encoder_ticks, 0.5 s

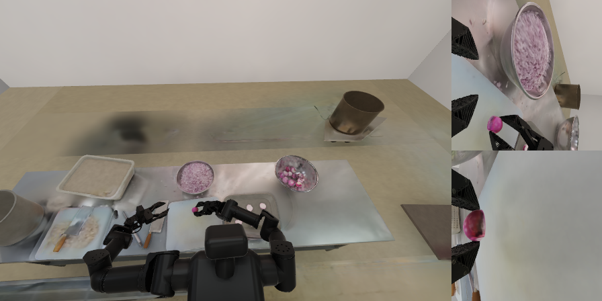R joints -43 -12 69 -82 148 -35 -17, 416 206 69, 17 76 -62, -97 25 6, 42. L joints -1 80 -43 -78 64 -32 -42, 420 394 150, 59 -70 -41, -76 -65 0, 50. Camera -40 3 1346, 62 -3 -78, -5 -100 1
1564,1911,2837,1114,3732,1655,1857,42,2037,2959,1560,1164,2778,1685,1574,50

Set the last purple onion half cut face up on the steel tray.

1812,1696,2531,893,3244,1551,2097,0,2037,2959,1560,1164,2778,1685,1574,50
